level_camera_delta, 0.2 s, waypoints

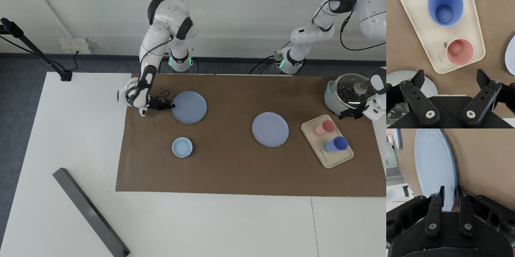R -137 1278 547, 82 57 6, -57 82 -4, 25. L 829 1092 402, -10 100 0, -99 -10 -5, 88. Camera 1300, 0 95 30, 100 0 0

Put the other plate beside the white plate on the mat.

R508502494500502500501 L500500500
